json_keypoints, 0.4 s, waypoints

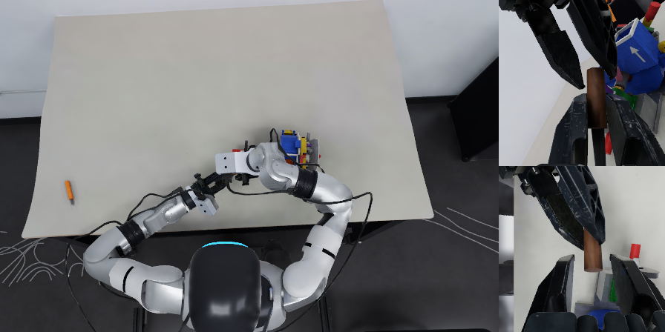R 289 -5 178, 10 43 -90, 98 8 15, 28. L 286 18 163, 55 -84 -1, -56 -36 -74, 13. Camera -10 -36 1051, 34 0 -94, -1 -100 -1
{"right": {"points": [276.7, -56.0, 285.8, 265.5, -6.7, 174.3, 313.0, -2.8, 181.7]}, "left": {"points": [220.8, 118.7, 163.6, 276.8, 12.1, 150.5, 295.7, 24.2, 175.4]}}

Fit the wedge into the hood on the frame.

{"right": {"points": [276.9, -55.6, 285.9, 279.1, -6.3, 175.9, 300.7, -4.4, 179.4]}, "left": {"points": [220.8, 118.6, 163.9, 280.5, 14.3, 155.7, 291.8, 21.6, 170.6]}}
